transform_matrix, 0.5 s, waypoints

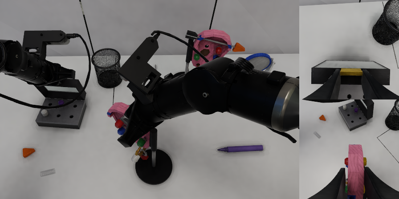R 291 41 211, 34 54 -77, 86 -52 1, 25. L 468 260 133, 54 -5 -84, -9 -100 0, 30. Camera 2 0 623, 62 0 -78, -1 -100 -1
right matrix: 0.393 0.856 0.337 0.291 0.665 -0.517 0.539 0.041 0.636 0.012 -0.772 0.211; gripper: 0.025
left matrix: 0.836 -0.090 0.542 0.468 -0.077 -0.996 -0.047 0.260 0.544 -0.002 -0.839 0.133; gripper: 0.030

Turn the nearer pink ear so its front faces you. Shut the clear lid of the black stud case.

right matrix: 0.148 0.980 0.131 0.274 0.754 -0.197 0.626 0.045 0.640 0.007 -0.769 0.212
left matrix: 0.845 -0.090 0.527 0.401 -0.078 -0.996 -0.044 0.268 0.529 -0.004 -0.849 0.103; gripper: 0.028
